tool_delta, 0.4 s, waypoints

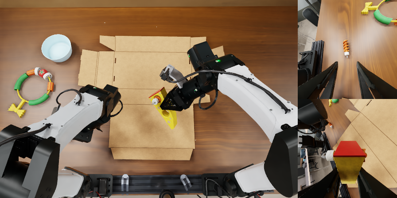R 56 643 188, -67 71 -21, 45 62 64, 32. L -255 702 108, -65 75 -15, 7 25 97, 44. Camera 788, 0 95 30, 100 0 0

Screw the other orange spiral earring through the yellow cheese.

R500500500500500500488 L498493518506503490501
